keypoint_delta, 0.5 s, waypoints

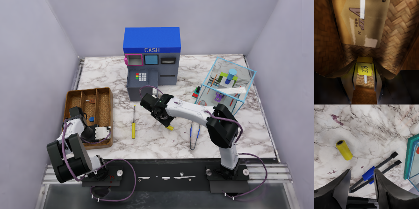R 57 890 415, 12 92 37, 64 -36 68, 38. L -387 960 341, 4 99 12, 12 12 -99, 24. Camera 979, -1 87 49, 100 1 0

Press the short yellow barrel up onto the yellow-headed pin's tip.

R501493527501500409480535423 L500500500497497524503503476
